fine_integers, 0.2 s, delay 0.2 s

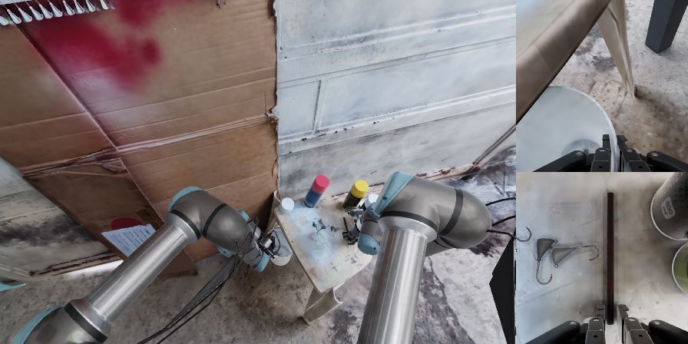R 577 -334 442, -6 10 -99, 13 -99 -10, 17. L 501 36 366, -25 -51 -83, -84 53 -8, 10. Camera 121 -12 1663, 56 11 -82, 11 -99 -6
57665,-33401,44197,-30320,-2052,837,1666,50060,3553,36603,12397,-23037,4748,982

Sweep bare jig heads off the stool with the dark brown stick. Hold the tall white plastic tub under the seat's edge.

57604,-33461,44006,-30179,-2010,-1274,1695,50648,3840,36603,12479,-23001,4774,9
